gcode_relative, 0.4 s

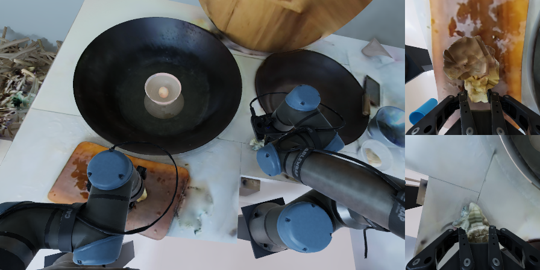R 299 -376 14, 0 0 -100, 100 -2 0, 44. L 196 110 37, 0 0 -100, 86 -51 0, 45. Camera 82 15 744, 36 -21 -91, -23 -97 13

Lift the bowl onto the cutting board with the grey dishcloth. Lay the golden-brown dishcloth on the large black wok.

T1 G91 G1 X0.5 Y0.1 Z5.3 A0.0 B0.1 C0.1 S3.2
T2 G91 G1 X0.7 Y0.6 Z10.8 A0.0 B0.0 C-0.5 S79.2
